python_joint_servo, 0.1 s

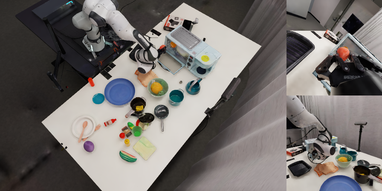R joints -9 37 16 -111 73 105 -4, 537 301 137, -18 96 -21, 74 27 62, 39. Camera 1142 -617 1380, -30 34 -89, 74 67 0
arm.servo_j([-0.152, 0.647, 0.276, -1.932, 1.268, 1.833, -0.078])
arm.gripper.move(0.039)

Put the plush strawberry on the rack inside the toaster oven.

arm.servo_j([-0.109, 0.750, 0.301, -1.827, 1.310, 1.855, -0.103])
arm.gripper.move(0.000)
